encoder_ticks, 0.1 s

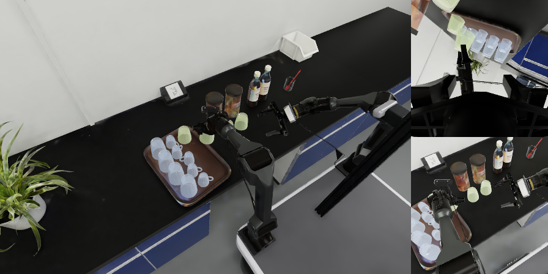R joints 24 97 -56 -80 -46 32, 330 17 211, 30 90 -31, -89 16 -42, 84. L joints -5 109 -84 -9 40 28, 477 226 151, 50 -15 -85, 45 89 11, 58. Camera -121 618 1002, 53 -33 -78, -53 -85 0
2320,3154,1406,1136,1522,2414,84,1987,3288,1089,1942,2507,2370,58

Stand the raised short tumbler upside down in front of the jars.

2333,3150,1415,1117,1529,2415,85,1880,3193,1135,1954,2537,2510,17
